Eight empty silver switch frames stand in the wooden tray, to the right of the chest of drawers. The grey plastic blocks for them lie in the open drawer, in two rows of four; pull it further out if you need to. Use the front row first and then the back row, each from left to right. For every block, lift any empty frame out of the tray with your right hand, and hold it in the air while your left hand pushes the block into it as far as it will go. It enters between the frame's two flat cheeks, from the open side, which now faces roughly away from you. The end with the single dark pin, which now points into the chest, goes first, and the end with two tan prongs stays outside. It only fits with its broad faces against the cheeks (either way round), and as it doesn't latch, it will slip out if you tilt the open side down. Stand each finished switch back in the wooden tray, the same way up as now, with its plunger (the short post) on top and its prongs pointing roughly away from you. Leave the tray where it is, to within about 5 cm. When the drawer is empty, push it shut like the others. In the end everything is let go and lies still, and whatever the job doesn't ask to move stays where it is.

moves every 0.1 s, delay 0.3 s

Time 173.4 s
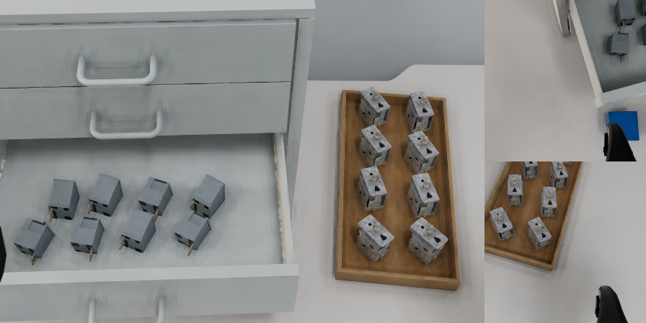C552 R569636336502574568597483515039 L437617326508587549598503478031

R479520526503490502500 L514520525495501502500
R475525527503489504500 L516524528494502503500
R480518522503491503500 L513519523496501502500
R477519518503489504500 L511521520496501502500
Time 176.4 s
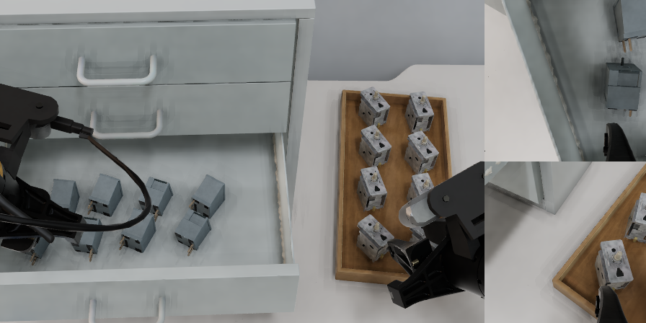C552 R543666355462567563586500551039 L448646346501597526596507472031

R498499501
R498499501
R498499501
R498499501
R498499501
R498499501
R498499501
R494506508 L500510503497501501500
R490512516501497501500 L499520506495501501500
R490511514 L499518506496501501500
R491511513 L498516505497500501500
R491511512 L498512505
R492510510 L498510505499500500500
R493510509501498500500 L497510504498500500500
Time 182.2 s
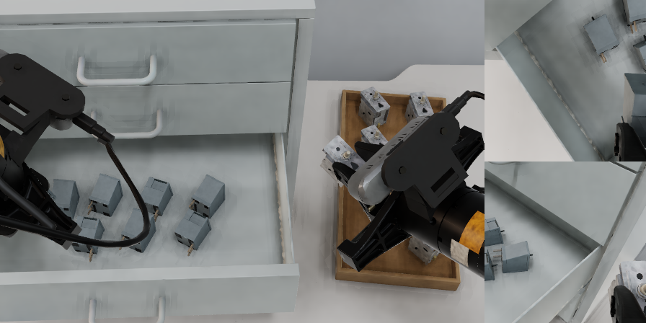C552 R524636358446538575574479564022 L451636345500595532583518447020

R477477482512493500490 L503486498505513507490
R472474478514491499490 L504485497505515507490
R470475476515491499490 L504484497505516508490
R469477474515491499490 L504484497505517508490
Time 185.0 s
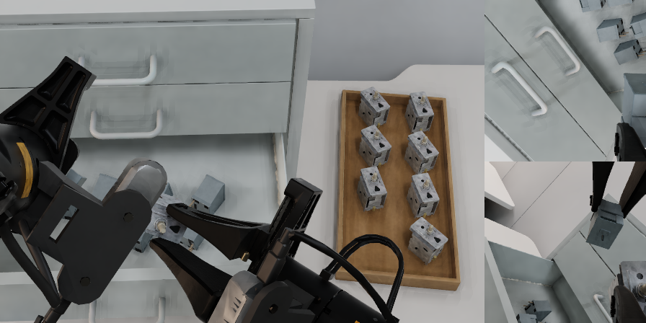C552 R484616328421502561544432559022 L462610336498579562441549436020

L510501498503503501490
L510502499503503501490
L510504499503502501490
L510505500502502501490
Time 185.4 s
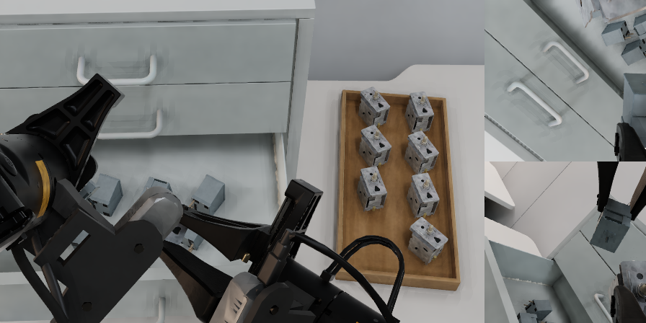C552 R484616328421502561544432559022 L465610334499577564432547443020

L508505500
L506503501
L504502501
L503501501
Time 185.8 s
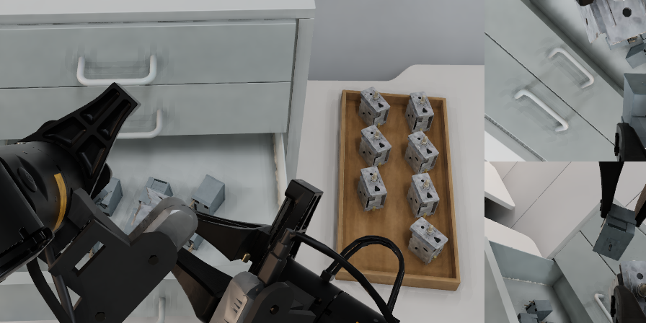C552 R484616328421502561544433559022 L467610334499576565431547445020

L503501501
L503501501
L503501501
L503501501
L503501501
L503501501
L502501500
hold
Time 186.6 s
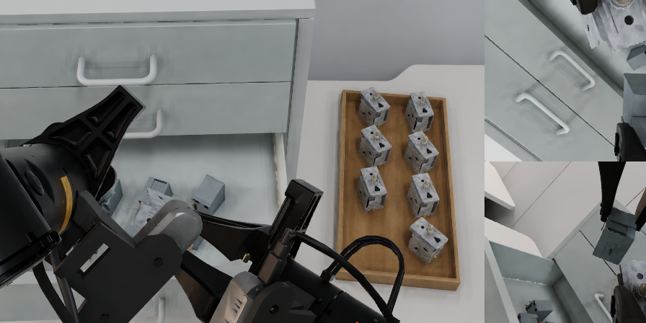C552 R484616328421502561544433559022 L468611334499576565431547445020

hold
hold
L505502500507500496490
L510504501513500493490
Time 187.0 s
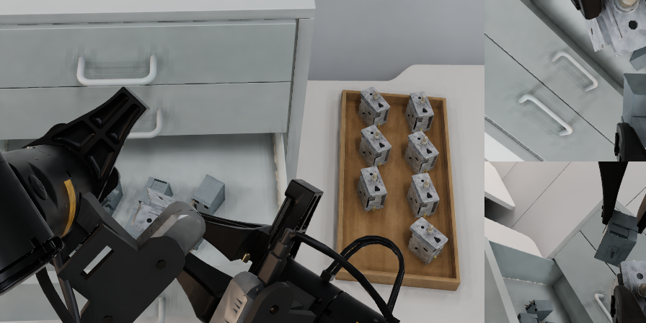C552 R484616328421502561544433559022 L469611334500575566430547446020

L512503501512500493490
L512499501508500494490
L508495500504500496490
L505495500
L503495501
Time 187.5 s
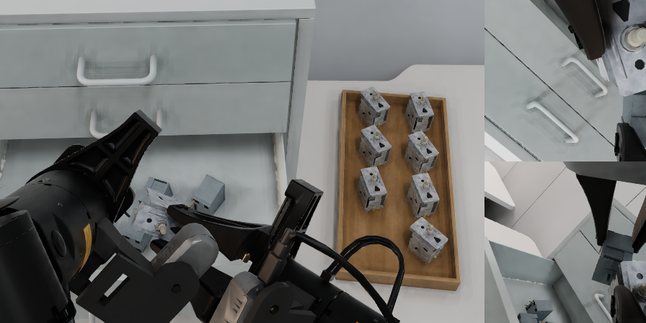C552 R484616328421502561544433559022 L472614334503569573432555451020

L503494503501498498490
L502495502502494492490
L501497500504490486490
L500498499505489484490
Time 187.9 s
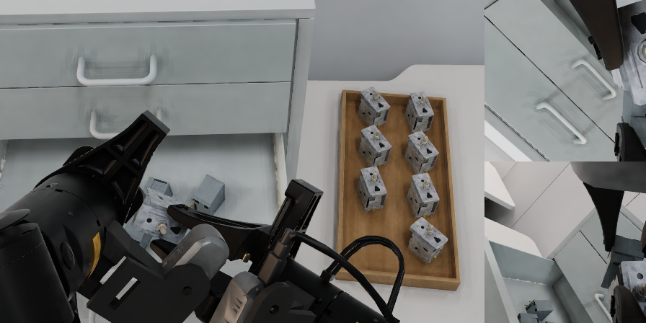C552 R484616328421502561544433559022 L473614334505567574434557452020

L499499498505490485490
L499497497505492486490
L498496496504492487490
L499495497503495491490
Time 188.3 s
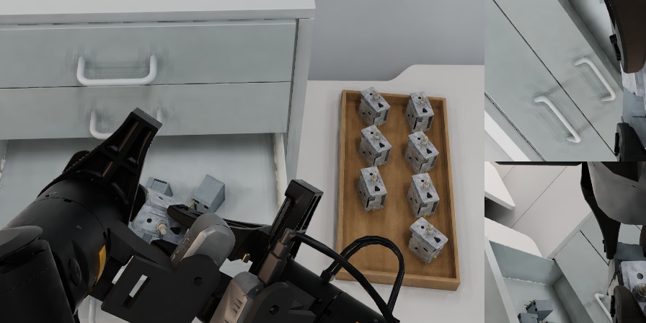C552 R484616328421502561544433559022 L474615334505564576446566448020

L499495498502497494490
L499494499502499497490
L498494499
L499494499
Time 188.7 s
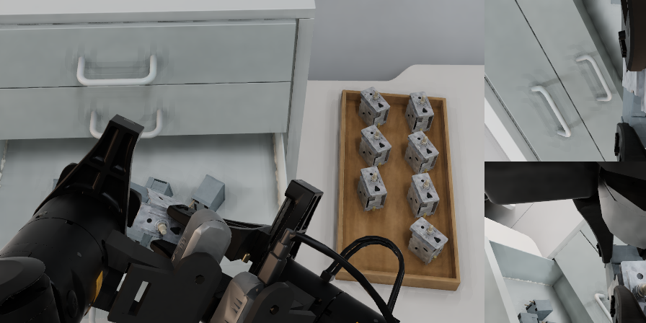C552 R484616328421502561544433559022 L474615334506561579458573446020

L499494499
L499494499
L498494499
L498494499
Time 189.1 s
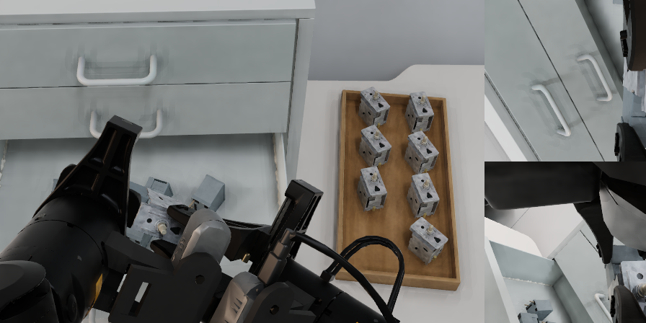C552 R484616328421502561544433559022 L474615333506561579459574447020

L499494499
L499494499
L499495499
L498495500
L497494496
L497493492
L497493491501499497490
L497494491501498497490
L496496495
L497497496
L499498497500500499490
L502500498499502498490
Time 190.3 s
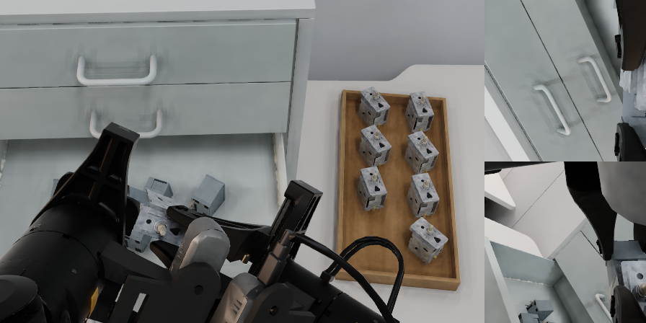C552 R484616328421502561544433560022 L474614331508560580460575447020

L504501499498503496490
L506503500497505495490
L506503501497506495490
L506502502497505495490
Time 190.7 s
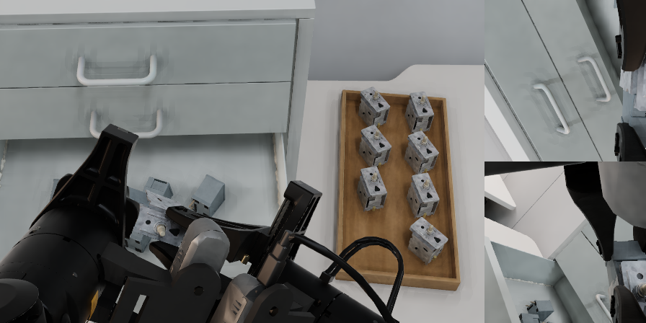C552 R484616328420502561544433560022 L475615331508560580461575447020

L502500501498503497490
hold
hold
L500498499
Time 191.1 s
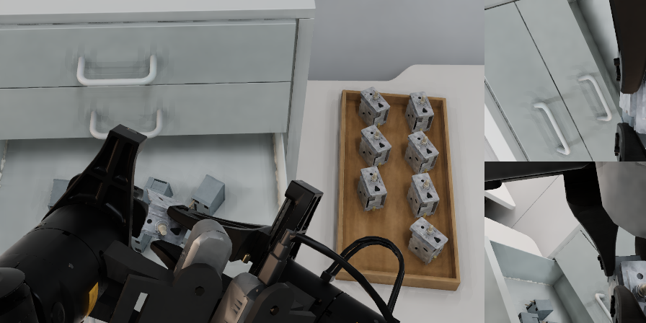C552 R484616328421502561544433559022 L477616332515562577461575447020

L500498499
L500498499
L499498499
L499498499
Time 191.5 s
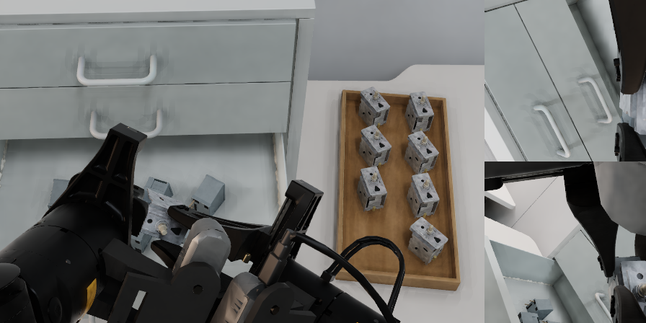C552 R485616328421502561544433559022 L477616332516562577461575447020

L500498499
L499498499
L499498500
L499498500
L499498499
L500498499500500499514
L500498499500500499511
L499498499500500499509
L499498500
L499498500
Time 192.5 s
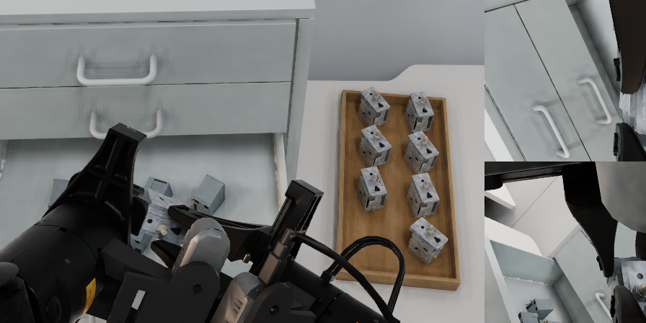C552 R485616328421502561544433560022 L477616332516562576461575447021

L499498500
L493499501496501500500
L488501503492503501500
L486499504491505500500
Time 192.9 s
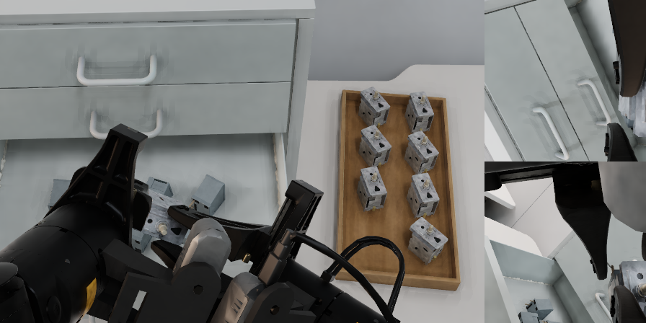C552 R485616328421502561544433560022 L477616332517563576461575447030

L489494504491506499500
L493487505494508496500
L495483506495509495500
L498485505498507495500
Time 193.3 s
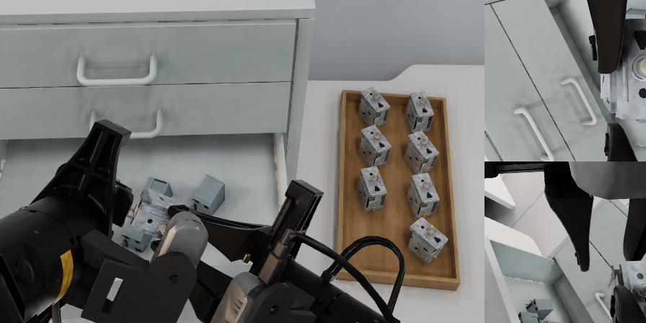C552 R485616328421502561544433560022 L473619333518570569458569441030

L500489503500504497500
L501492502501501498476
L501492502502500498476
L501492502502500498489
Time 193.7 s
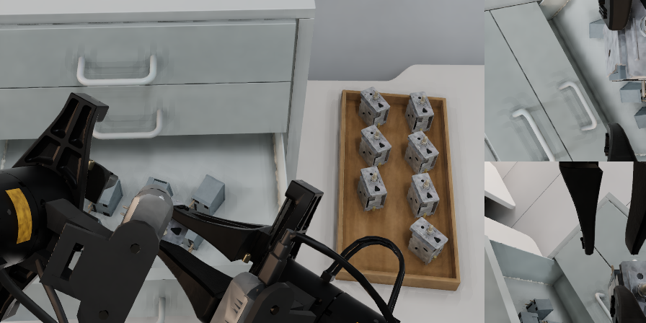C552 R485616328421502561544433560022 L471617334525574562456566440030

L501492501
L501493501
L500493501
L500493501
